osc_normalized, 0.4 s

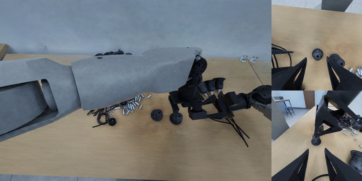R 405 -135 75, -22 90 -38, 97 23 -1, 46. L 387 -50 89, -47 -11 -87, -19 98 -3, 58. Base. Head 0 62. Camera 247 121 573, 42 4 -91, 8 -100 -1

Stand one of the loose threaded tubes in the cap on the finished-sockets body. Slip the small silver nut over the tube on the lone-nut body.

[0.222, 0.063, 0.184, -0.137, -0.051, 0.035, 0.42, 0.125, 0.139, 0.038, -0.084, -0.277, -0.322, 0.54, 0.000, 0.000, 0.000, 0.000, 0.000]
